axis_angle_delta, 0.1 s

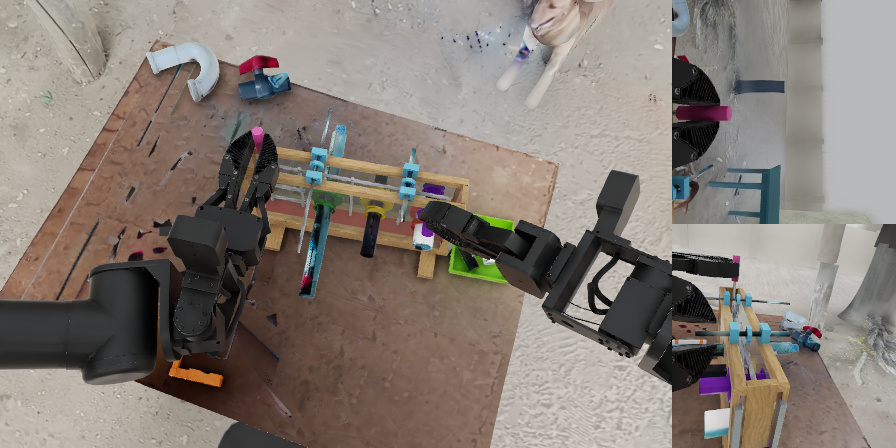R 461 -4 204, 27 87 -42, 9 -46 -88, 19. L 464 240 221, 99 17 -1, 17 -99 0, 13. Camera 151 5 845, 37 15 -92, 37 -93 0

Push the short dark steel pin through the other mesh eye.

right position: -1.0 -2.1 1.9; rotation: -0.22 0.97 -0.08 0.4; gripper: 3.4
left position: 0.0 -0.1 0.0; rotation: -0.99 -0.17 -0.03 0.4; gripper: 5.0
